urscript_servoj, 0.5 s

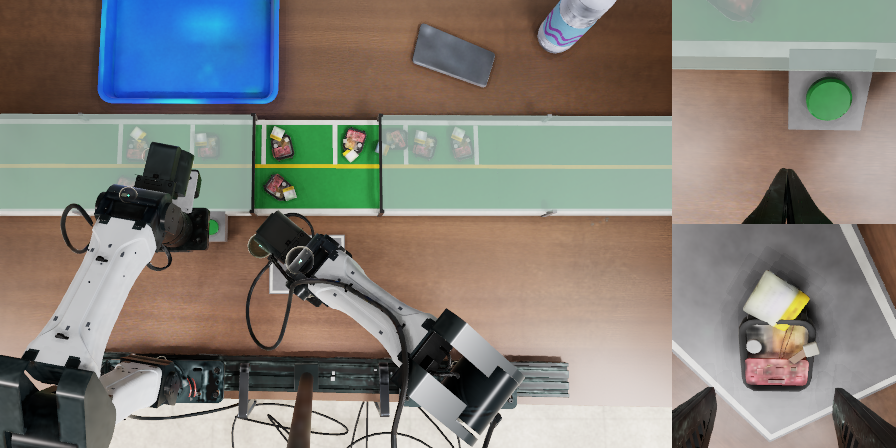R joints 52 104 61 -46 0 -5, 190 -9 35, 0 -1 -100, 83 -56 1, 55. L joints -9 88 56 -59 -1 -10, 245 212 91, -3 1 -100, 1 -100 -1, 0. Camera 157 -17 998, 12 -2 -99, 2 -100 2
servoj([0.8999, 1.8211, 1.0571, -0.8077, 0.0022, -0.0859]) # right
rq_move(103) # right
servoj([-0.1521, 1.5381, 0.9783, -1.0322, -0.0122, -0.1785]) # left
rq_move(255) # left

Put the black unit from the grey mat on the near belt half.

servoj([0.8965, 1.8500, 1.0276, -0.7581, 0.0030, -0.1063]) # right
rq_move(105) # right
